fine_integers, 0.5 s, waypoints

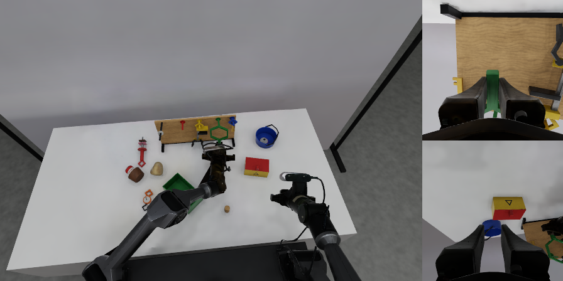R 222 -305 204, 57 0 -82, 12 99 9, 21. L 515 -97 103, 98 -15 -16, 15 99 -4, 14. Camera -89 -33 1042, 56 -3 -83, -8 -100 -2
22219,-30479,20402,1823,25268,624,2094,51537,-9653,10252,1010,17257,-1392,1373

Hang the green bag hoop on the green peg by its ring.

22226,-30478,20404,1771,25281,680,2188,52934,-9673,10013,1001,17289,-1382,0
